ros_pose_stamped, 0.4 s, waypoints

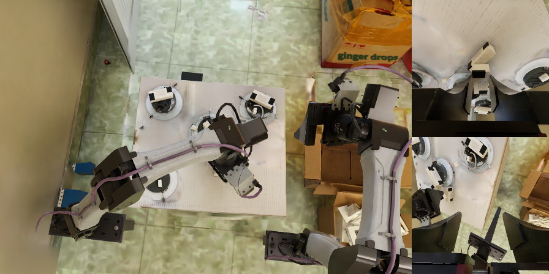R 293 -276 190, 39 42 -82, 24 -90 -35, 84. L 224 -43 73, -14 -7 -99, -68 73 4, 30. Camera 31 -28 1037, 25 3 -97, 11 -99 0
right_pose: {position: {x: 0.2925, y: -0.2757, z: 0.1896}, orientation: {x: -0.949, y: -0.080, z: -0.225, w: 0.205}}
right_gripper: {position: 0.0843}
left_pose: {position: {x: 0.2238, y: -0.0435, z: 0.0733}, orientation: {x: 0.369, y: -0.926, z: 0.009, w: 0.078}}
left_gripper: {position: 0.0303}

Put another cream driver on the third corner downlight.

right_pose: {position: {x: 0.2927, y: -0.2760, z: 0.1894}, orientation: {x: -0.950, y: -0.080, z: -0.225, w: 0.203}}
right_gripper: {position: 0.0840}
left_pose: {position: {x: 0.2142, y: -0.0225, z: 0.1356}, orientation: {x: 0.460, y: -0.885, z: 0.018, w: 0.073}}
left_gripper: {position: 0.0000}
